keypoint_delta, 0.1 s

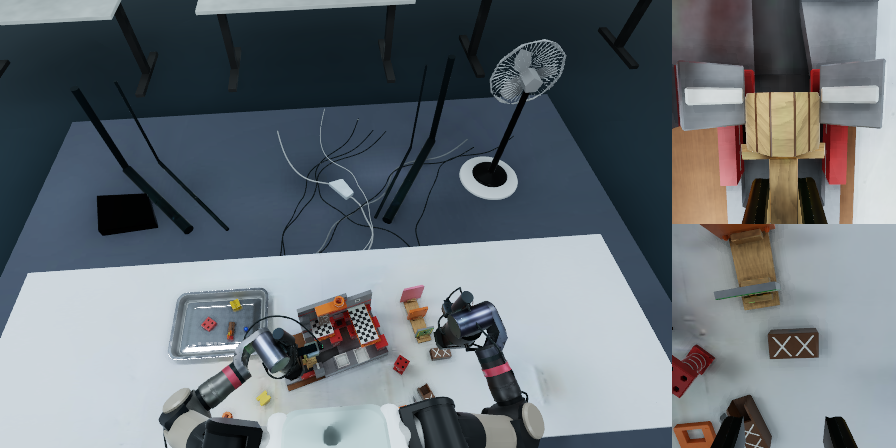R 341 1261 416, -5 100 6, 100 4 8, 48. L -153 1369 381, 25 96 9, 34 0 -94, 16. Camera 1426, -1 82 57, 100 2 0

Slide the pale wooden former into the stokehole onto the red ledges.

L503500501494500515505500486
